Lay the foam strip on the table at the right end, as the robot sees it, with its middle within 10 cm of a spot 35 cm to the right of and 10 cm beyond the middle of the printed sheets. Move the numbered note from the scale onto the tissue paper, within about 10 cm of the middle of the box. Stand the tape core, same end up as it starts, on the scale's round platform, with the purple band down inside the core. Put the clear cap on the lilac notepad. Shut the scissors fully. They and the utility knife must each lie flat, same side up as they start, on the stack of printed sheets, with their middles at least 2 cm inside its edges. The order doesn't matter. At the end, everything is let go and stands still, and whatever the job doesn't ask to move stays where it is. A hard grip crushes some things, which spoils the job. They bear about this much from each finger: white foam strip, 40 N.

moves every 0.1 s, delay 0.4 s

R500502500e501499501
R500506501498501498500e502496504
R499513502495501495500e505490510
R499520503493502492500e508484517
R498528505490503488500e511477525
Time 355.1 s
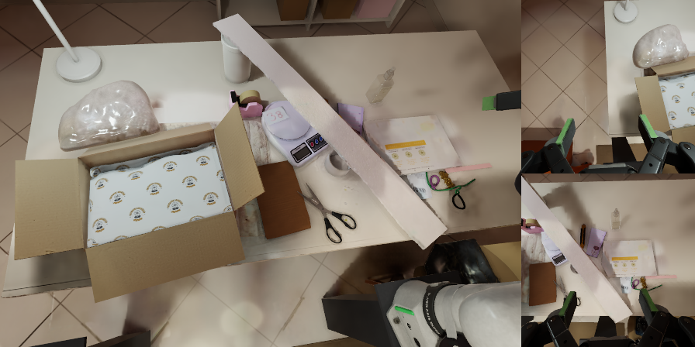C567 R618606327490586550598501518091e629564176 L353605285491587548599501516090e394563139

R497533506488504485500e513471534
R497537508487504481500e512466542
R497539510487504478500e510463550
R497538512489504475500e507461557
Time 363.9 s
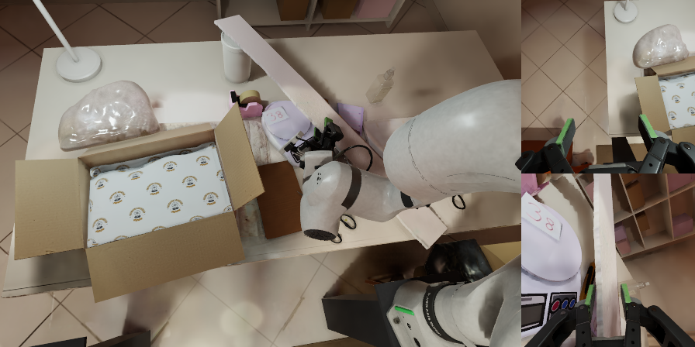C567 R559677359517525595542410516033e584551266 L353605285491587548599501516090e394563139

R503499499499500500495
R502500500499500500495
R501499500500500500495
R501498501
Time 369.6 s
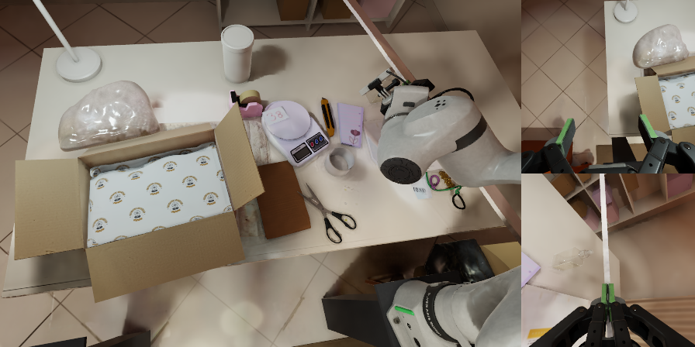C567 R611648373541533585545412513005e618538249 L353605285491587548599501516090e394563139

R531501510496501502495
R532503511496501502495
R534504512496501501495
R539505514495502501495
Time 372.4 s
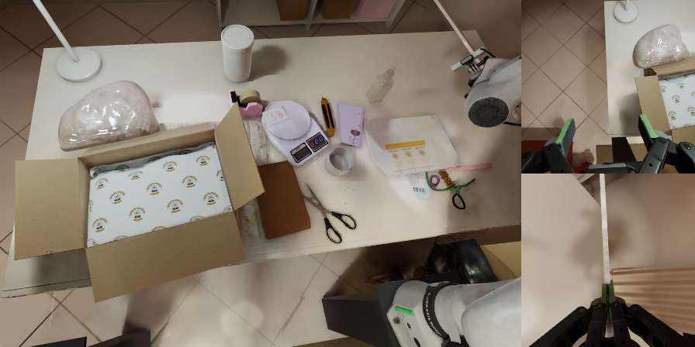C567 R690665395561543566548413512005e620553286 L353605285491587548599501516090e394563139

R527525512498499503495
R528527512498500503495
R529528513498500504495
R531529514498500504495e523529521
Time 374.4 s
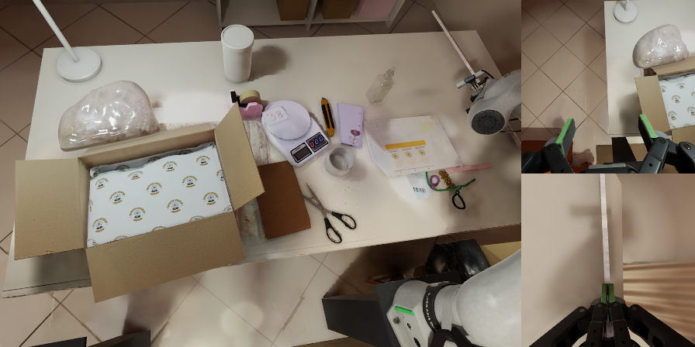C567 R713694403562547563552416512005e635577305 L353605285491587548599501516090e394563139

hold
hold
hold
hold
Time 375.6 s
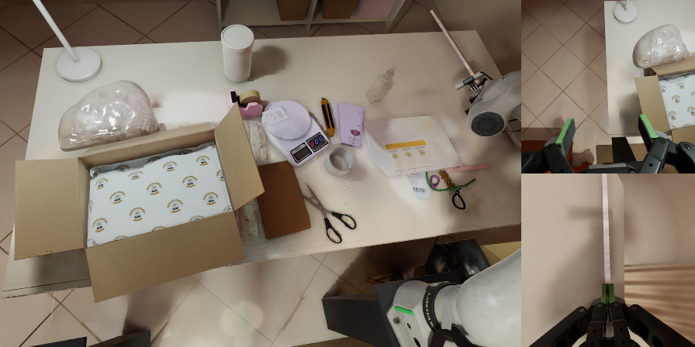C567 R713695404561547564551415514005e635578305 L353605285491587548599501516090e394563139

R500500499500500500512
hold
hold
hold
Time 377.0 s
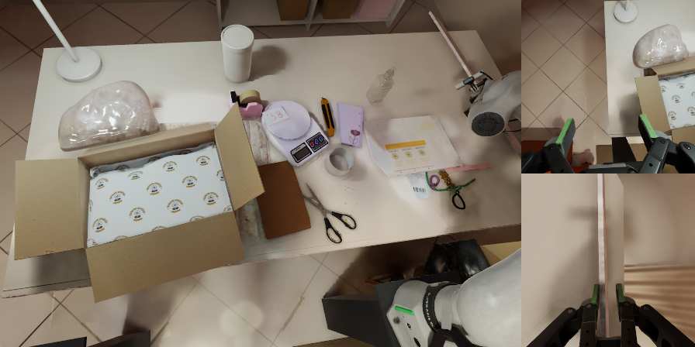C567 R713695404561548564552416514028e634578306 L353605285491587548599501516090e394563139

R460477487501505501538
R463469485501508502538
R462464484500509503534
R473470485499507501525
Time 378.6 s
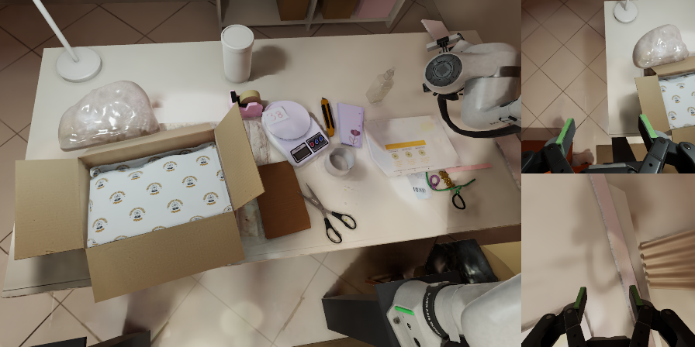C567 R662671398563563545574434489066e615554286 L353605285491587548599501516090e394563139

R465486483497509506500
R463488482497510507500
R458489482497512509500
R468490484496509507500
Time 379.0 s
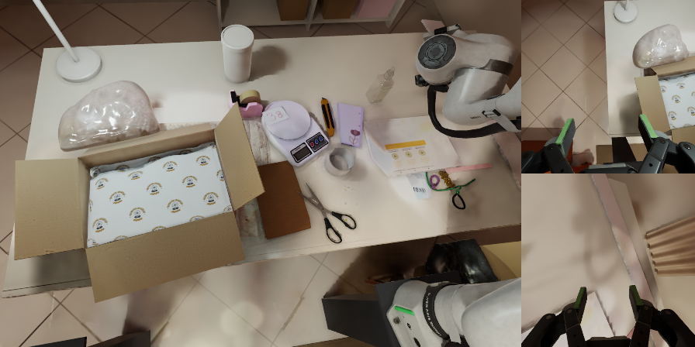C567 R651668397562568539578440481066e614551282 L353605285491587548599501516090e394563139

R466491486496509507500
R464493487497510508500
R457494487497512509500
R466495490497509507500
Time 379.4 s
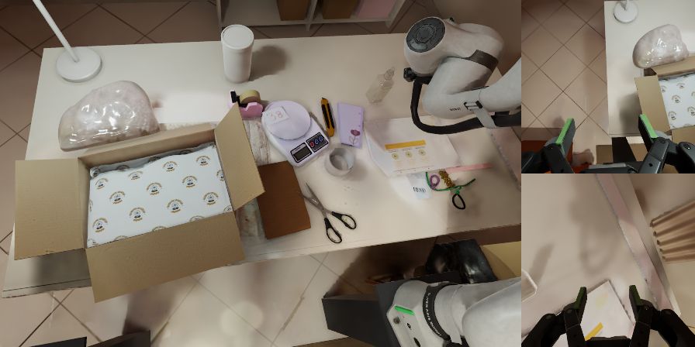C567 R640666394560573532580446473066e612549279 L353605285491587548599501516090e394563139

R464497490497509507500
R462499489497511508500
R456501488498513509500
R465501491498510507500
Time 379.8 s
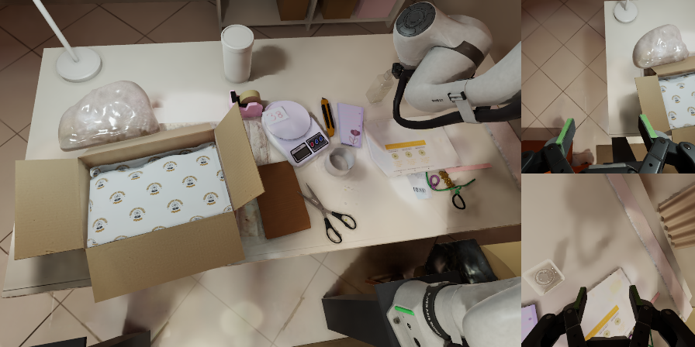C567 R630665392557578527581452466066e610549278 L353605285491587548599501516090e394563139

R463505492498510507500
R461508492498511508500
R455511491498513509500
R464509493497511506500
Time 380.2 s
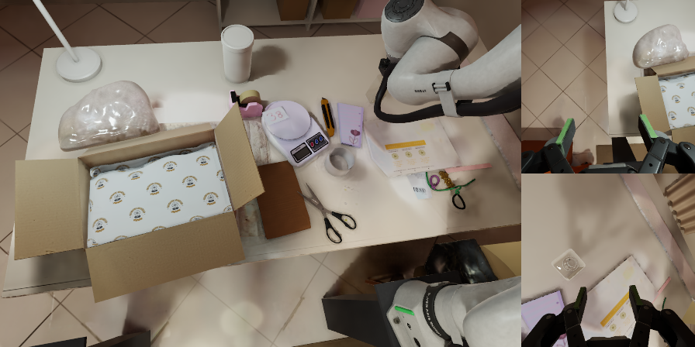C567 R617665390552582522581460458066e608549278 L353605285491587548599501516090e394563139

R462510494497511507500
R459511494497512508500
R453512493498513509500
R463510494498510507500
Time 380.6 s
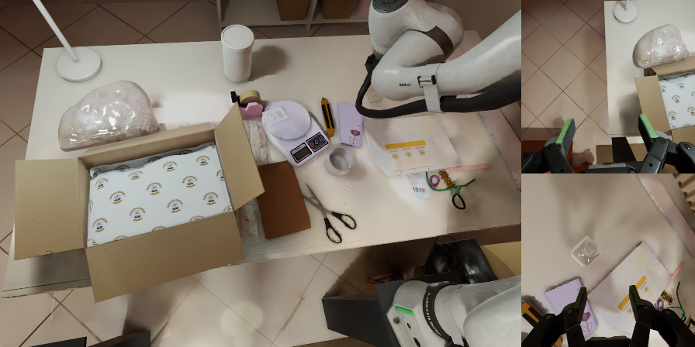C567 R606667388547586517580466450066e606550279 L353605285491587548599501516090e394563139

R461510493497510507500
R459511492497511508500
R453511492497513509500
R462509493497510507500
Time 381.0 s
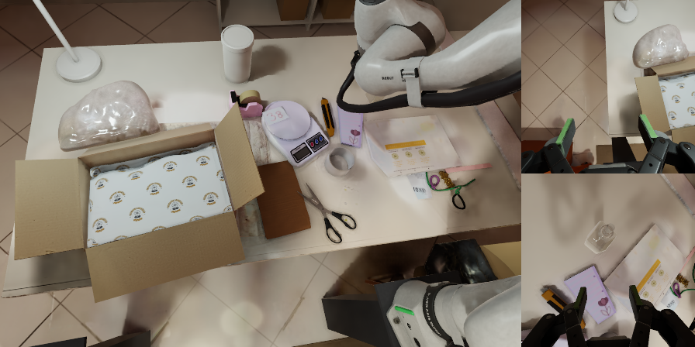C567 R596669387542589514578472443066e604551281 L353605285491587548599501516090e394563139

R460509493497510507500
R457510493497511508500
R452511492497513509500
R461509493497510507500
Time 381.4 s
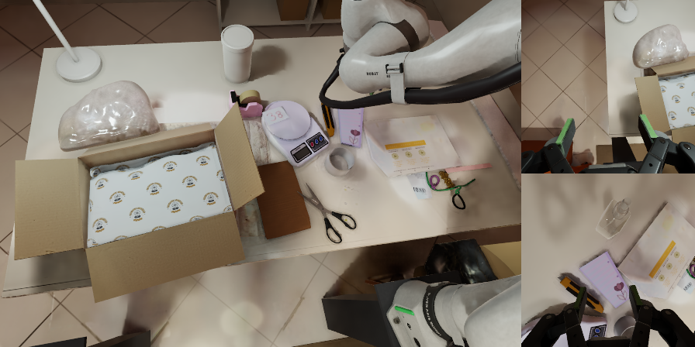C567 R585672386536593510574478436066e602553282 L353605285491587548599501516090e394563139

R460510493497510507500
R457511492497511508500
R451512491497512509500
R461509493497510507500
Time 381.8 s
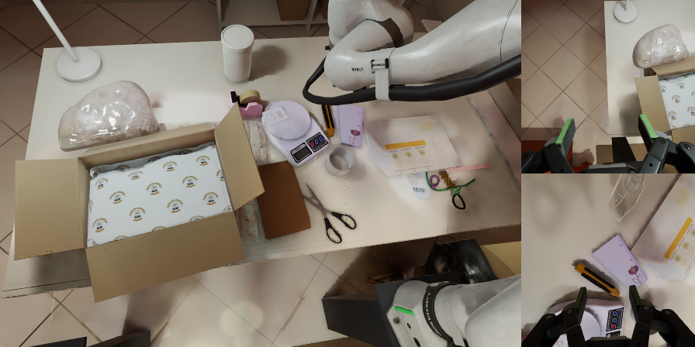C567 R574674385530595508569484429066e600555284 L353605285491587548599501516090e394563139

R459510493497510508500
R456510493497511509500
R450511493497512510500
R459509494498509508500
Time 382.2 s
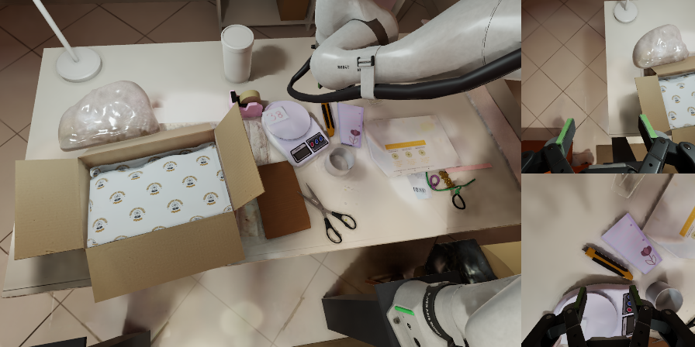C567 R562677383524597505563489423066e597557286 L353605285491587548599501516090e394563139

R457510495498509508500
R455511495498510509500
R453512496499511510500
R457511497499509509500e484512504
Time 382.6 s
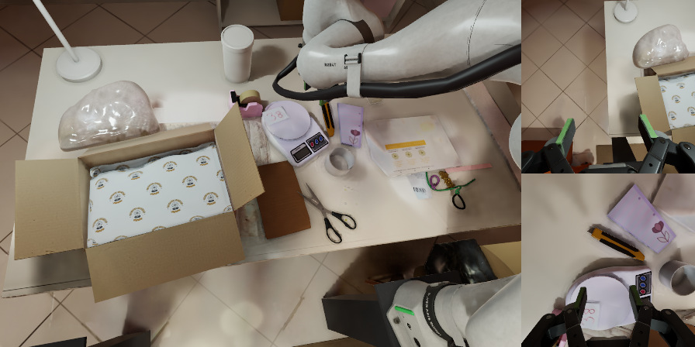C567 R550679381516599502555493417066e595560288 L353605285491587548599501516090e394563139

R462510497499508508500e485511503
R467509498499507507500
R472507499499506506500
R476506500499506505500
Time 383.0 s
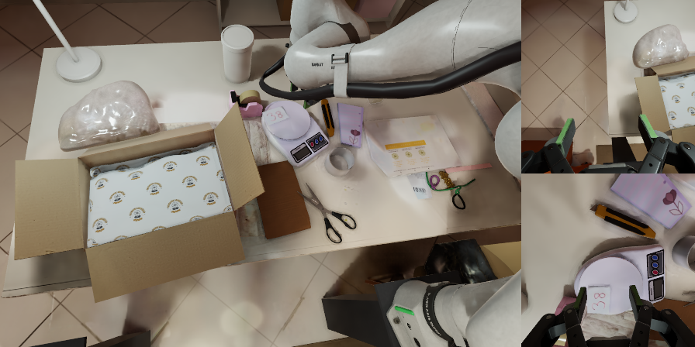C567 R540681380509600501548496412066e592562289 L353605285491587548599501516090e394563139

R479506500499505505500
R481505500500504504500
R481505499500504504500
R481505499499504504500
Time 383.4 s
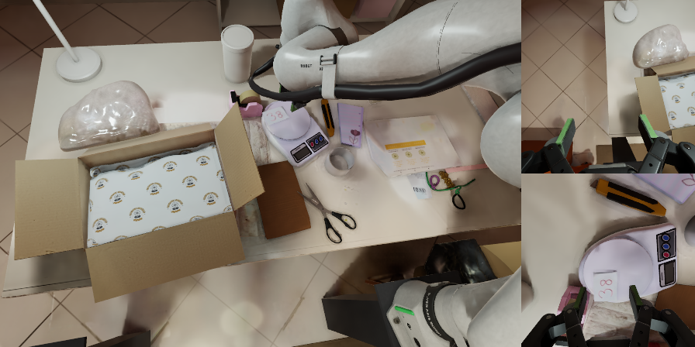C567 R534682379506600500544498410066e591564290 L353605285491587548599501516090e394563139

R481505498499504504500
R484504499499503504500
R487504499499502503500
R489503499499501503500
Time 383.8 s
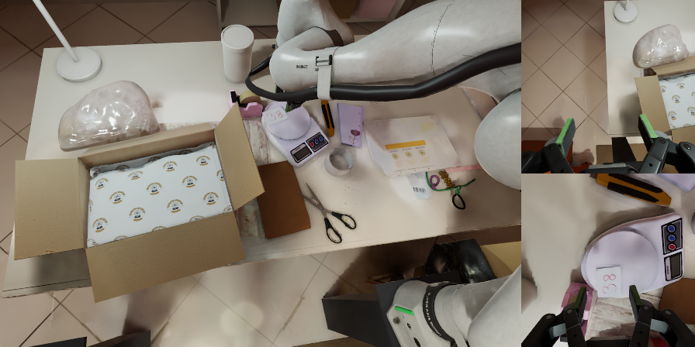C567 R531683379504600501541499409066e590565290 L353605285491587548599501516090e394563139

R490503499499501503500
R490503499499501503500
R490503499499501503500
R492503499
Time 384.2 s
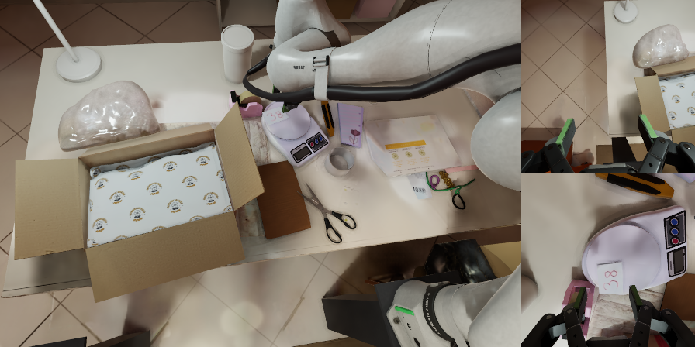C567 R529684379502600501539500408066e589565290 L353605285491587548599501516090e394563139

R496502501
R499501501
hold
hold
hold
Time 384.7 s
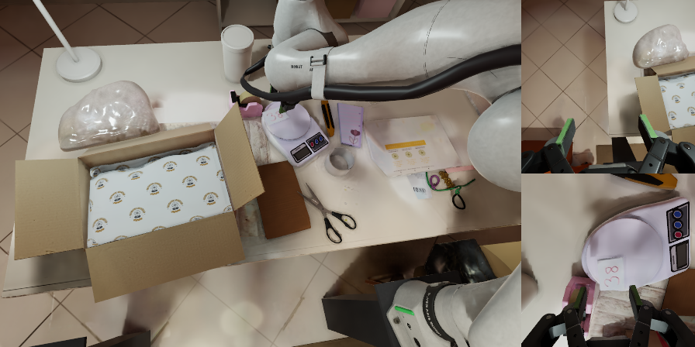C567 R527684378500600500538500407066e588566291 L353605285491587548599501516090e394563139

hold
hold
hold
R503511496500499500500
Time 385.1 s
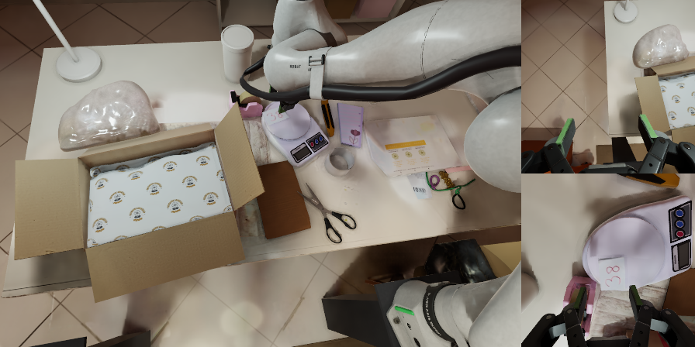C567 R527684379500600500538500408066e588566291 L353605285491587548599501516090e394563139

R505520494500497500500
R506525492500497500500
R506526493
R505523495
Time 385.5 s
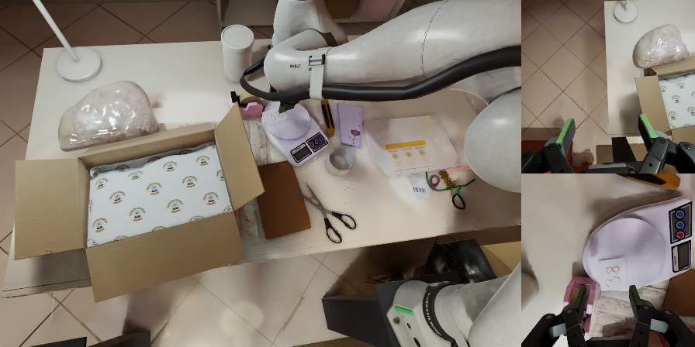C567 R527685379500600500539500408066e588567291 L353605285491587548599501516090e394563139

R504519496
R504515497
R504511497
R503510498
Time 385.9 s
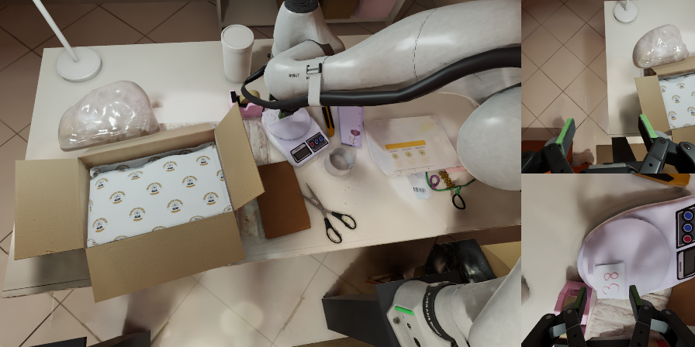C567 R527692378500600500541500409066e587568292 L353605285491587548599501516090e394563139

R503509498
R503510498
R503510498
R503508498
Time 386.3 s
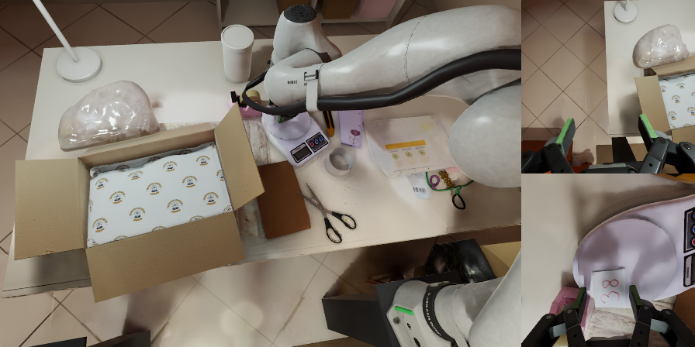C567 R528696377499600500541500409066e586570293 L353605285491587548599501516090e394563139

R503505498
R503504498
R503504498
R503504498
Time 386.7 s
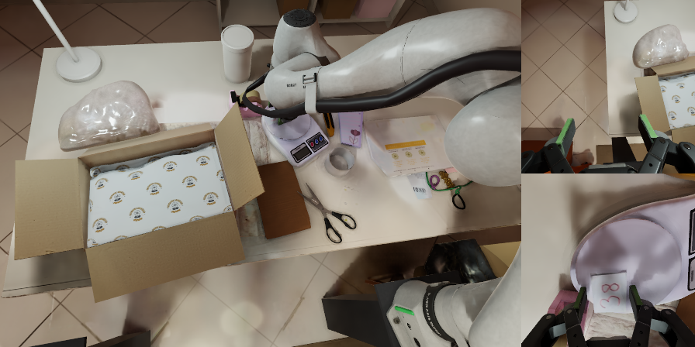C567 R528698377499600500541500409066e586571294 L353605285491587548599501516090e394563139

R503504498
R503504498
R503504498
R503503498
R503502498
R503502498
R503502498
R503502498500499499460
R503502498500499499460
R503502498500500499460
R504502496500500499460
R504502495500500499460
R504502495500500499460
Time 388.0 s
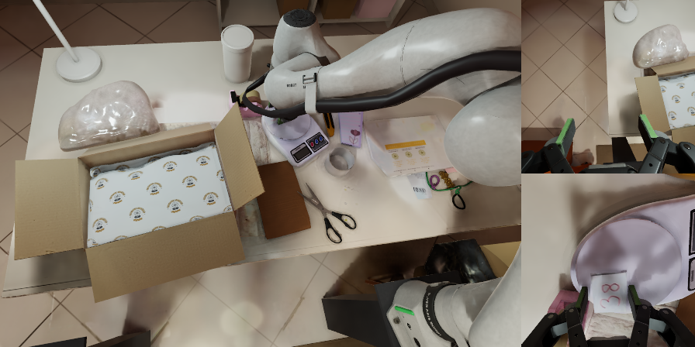C567 R527697378499600500541500409051e586571294 L353605285491587548599501516090e394563139

R504502495500500499460
R504502495
R504502495
R504502495
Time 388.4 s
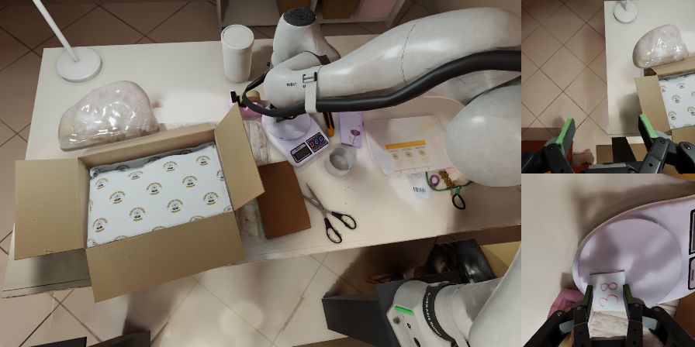C567 R527697378499600500541501409049e586570293 L353605285491587548599501516090e394563139

R504502495
R504493495
R504483495
R504467495
R504452495
R505446493
R506446491
R506462490497500498490
R506478489497500499490
R505490489497500499490
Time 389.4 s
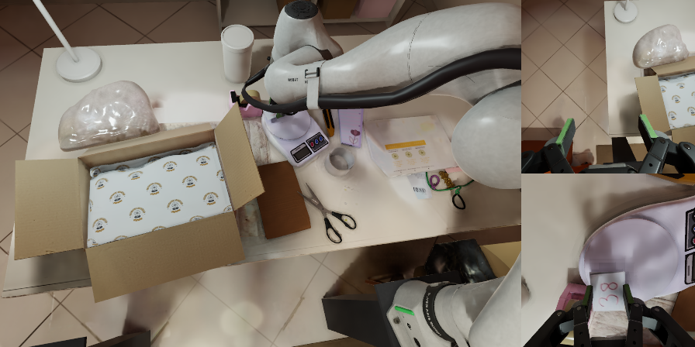C567 R527689379499600502541502409049e587568292 L353605285491587548599501516090e394563139

R504496490497500499490
R504496490497500499490
R503494492
R503494493
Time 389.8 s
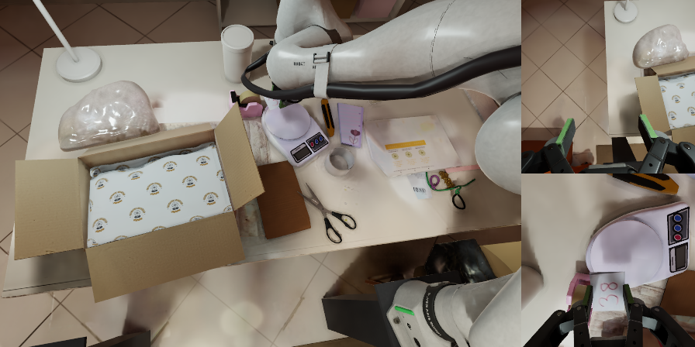C567 R527681379499600502541502409049e589564289 L353605285491587548599501516090e394563139

R502494495
R501495496
R501498498
hold
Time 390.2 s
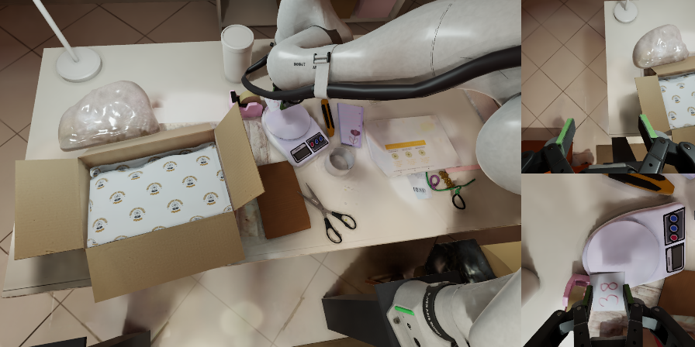C567 R528681378500600500541500409049e589563288 L353605285491587548599501516090e394563139

hold
hold
hold
hold
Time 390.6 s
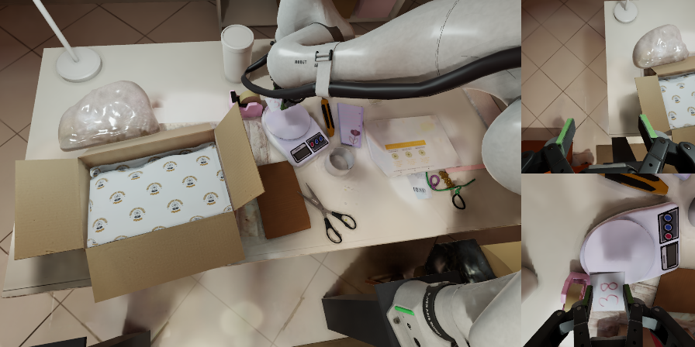C567 R528679376500600500541500409049e589562288 L353605285491587548599501516090e394563139

hold
hold
hold
hold
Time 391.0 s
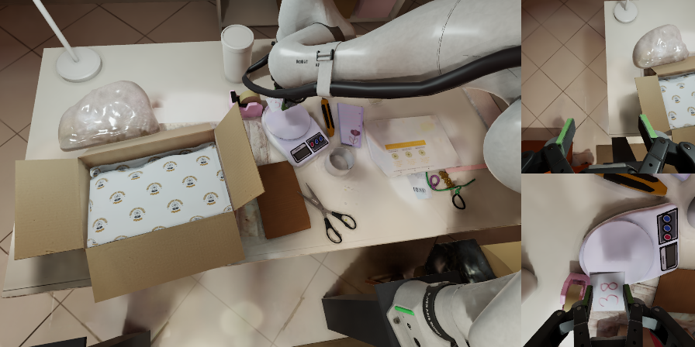C567 R529679376500600499541499409049e590562287 L353605285491587548599501516090e394563139

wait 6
R497484499500497500490
R495467497500494500490
R492445494499492500490
R492428491498490500490
R491419488497488500490
R490417486496488500490
R486421482496487500490
R482426480496486500490
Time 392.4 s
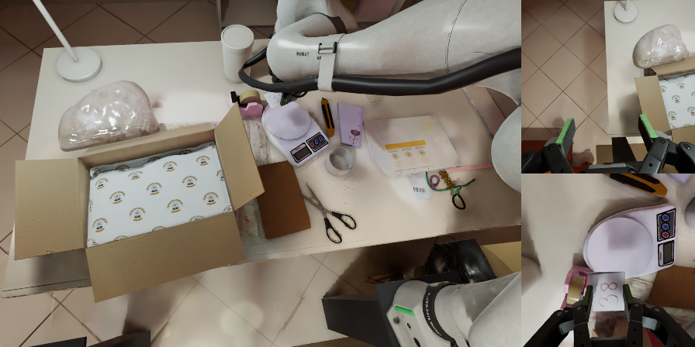C567 R526669376500600500548500412049e591559285 L353605285491587548599501516090e394563139

R474434475496485500490
R468440471495485500490
R464456469496487500490
R463470469497489499490
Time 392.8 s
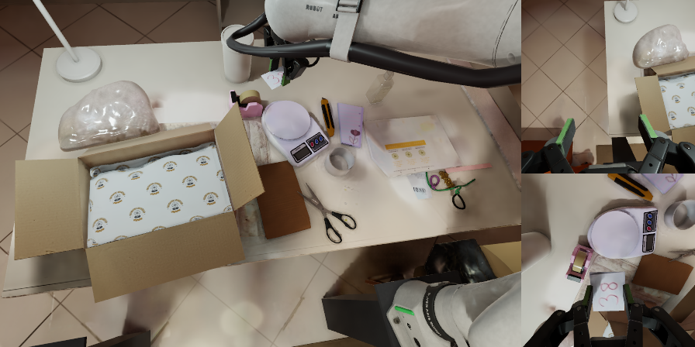C567 R522644371499600497559498420049e593555280 L353605285491587548599501516090e394563139

R464480470497491499490
R474489480497494499490
R474496481498494499490
R471501481498494499490
